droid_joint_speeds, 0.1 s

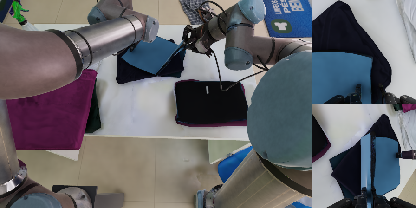R joints 84 -72 111 -146 -57 31, 621 -96 135, 29 51 -81, 43 68 59, 10. L joints 65 -54 84 -120 -87 7, 689 156 50, 3 4 -100, 50 86 5, 31. Camera 76 -3 749, 41 3 -91, 3 -100 -2

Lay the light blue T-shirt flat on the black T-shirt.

[0.00, 0.00, 0.00, 0.00, 0.00, 0.00, 1.00, 0.00, 0.01, 0.02, -0.02, 0.00, 0.00, 0.64]
